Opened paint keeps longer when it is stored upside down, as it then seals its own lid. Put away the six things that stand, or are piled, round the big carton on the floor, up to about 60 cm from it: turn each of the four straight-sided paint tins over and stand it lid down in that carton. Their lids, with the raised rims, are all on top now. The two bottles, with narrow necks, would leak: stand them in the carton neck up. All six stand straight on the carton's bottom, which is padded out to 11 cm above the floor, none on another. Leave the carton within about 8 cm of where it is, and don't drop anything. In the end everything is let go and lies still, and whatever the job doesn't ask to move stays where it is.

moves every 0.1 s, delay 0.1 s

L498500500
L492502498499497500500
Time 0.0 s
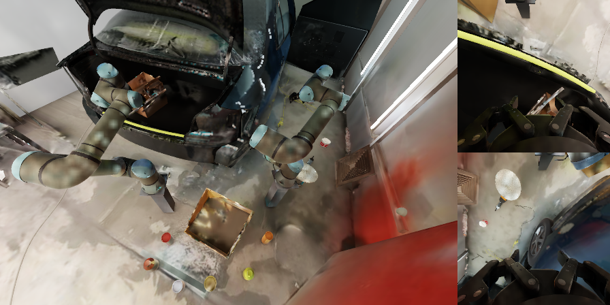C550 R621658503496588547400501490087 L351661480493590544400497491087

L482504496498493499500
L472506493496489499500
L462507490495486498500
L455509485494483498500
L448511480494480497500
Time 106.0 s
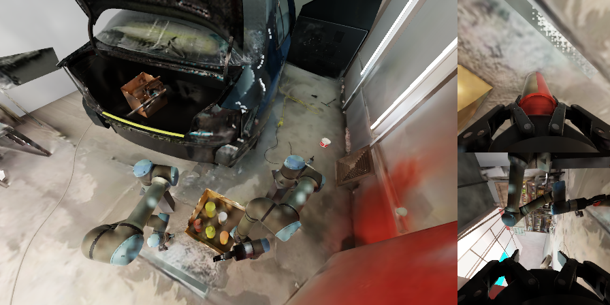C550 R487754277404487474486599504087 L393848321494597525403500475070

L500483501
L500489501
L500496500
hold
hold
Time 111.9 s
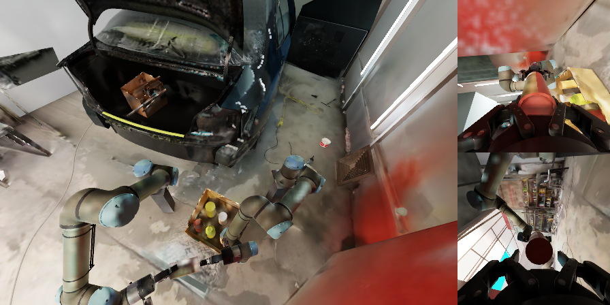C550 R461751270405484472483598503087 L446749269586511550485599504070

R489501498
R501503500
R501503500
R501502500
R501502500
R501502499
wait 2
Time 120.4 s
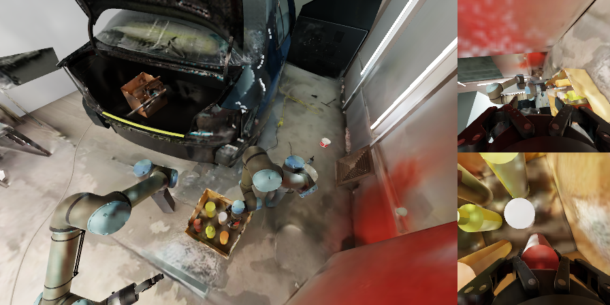C550 R523819344500600500572500569069 L431747260586511550485599504087

hold
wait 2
R500500500500500500519
R500500500500500500519
R500494500500500500519
R500488500500500500512
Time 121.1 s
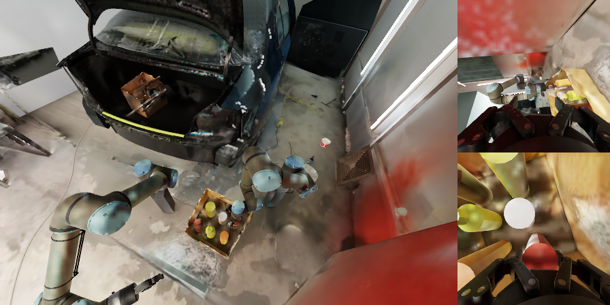C550 R523819344500600500572500569087 L431747260586511550485599504087

R500483500
R500483500
R500489500
R500489500
R500487500
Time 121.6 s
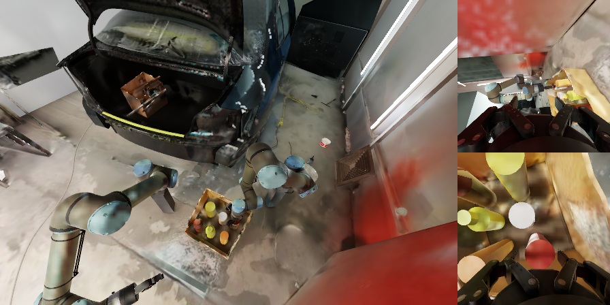C550 R523814344500600500572500569087 L431747260586511550485599504087

R500489500
R501489500
R501488500
R501488500
R500495500
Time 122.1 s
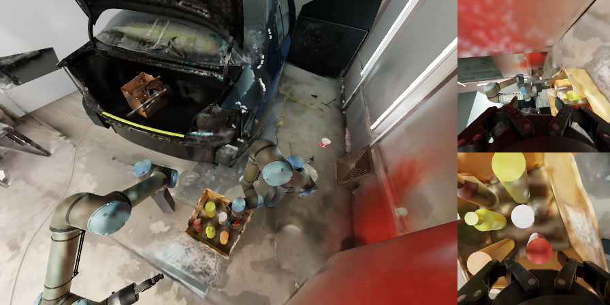C550 R523808344500600500572500569087 L431747260586511550485599504087

hold
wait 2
R499485500
R497454499
R499426499
R501432500
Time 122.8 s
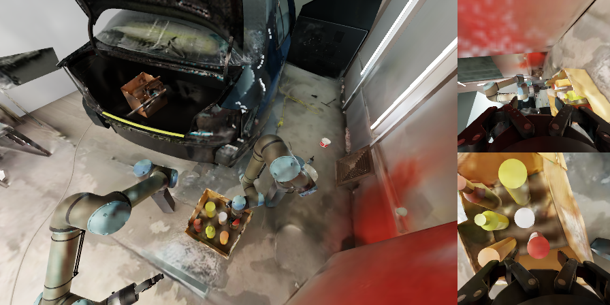C550 R522794344501600500572500569087 L431747260586511550485599504087

R503464501
R502491500
hold
hold
hold
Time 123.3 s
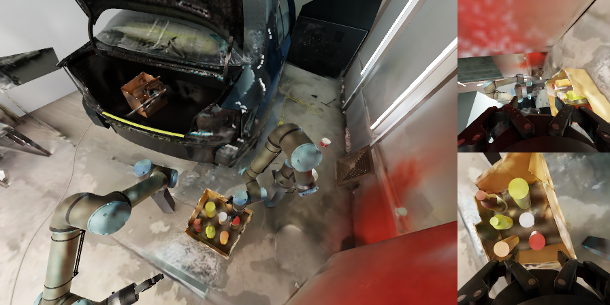C550 R523785344500600500572500569087 L431747260586511550485599504087

hold
hold
hold
hold
hold
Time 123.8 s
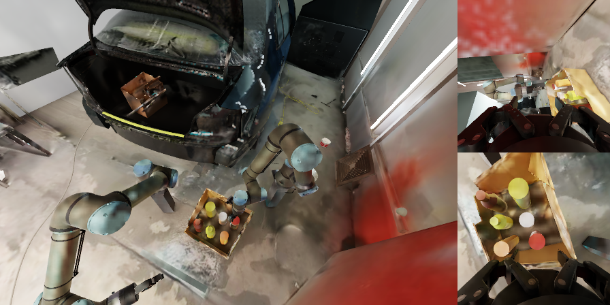C550 R523785344500600500572500569087 L431747260586511550485599504087

hold
hold
hold
hold
hold
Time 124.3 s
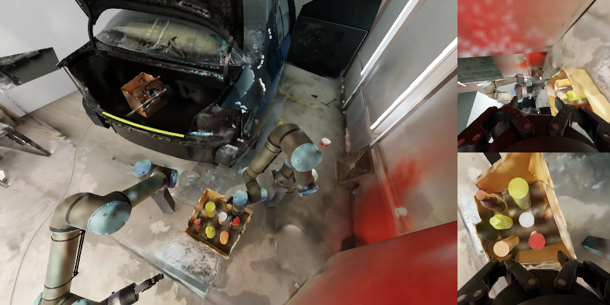C550 R523785344500600500572500569087 L431747260586511550485599504087

done
